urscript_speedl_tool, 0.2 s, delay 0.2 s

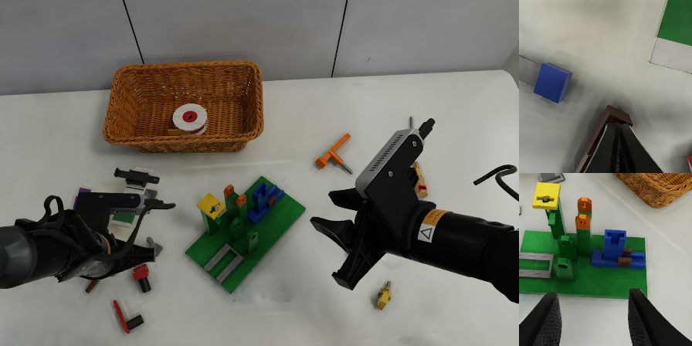R 90 471 230, -64 59 49, 58 -5 81, 37. L -249 657 230, -14 96 25, 99 12 9, 0. Camera 684, 0 85 52, 100 0 0

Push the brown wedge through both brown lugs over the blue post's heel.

speedl(in_tool([0.000, 0.000, 0.000, 0.00, 0.00, 0.00]), a=5) # right
rq_move(162) # right
speedl(in_tool([0.008, -0.007, -0.068, -0.01, -0.01, -0.01]), a=5) # left
rq_move(255) # left
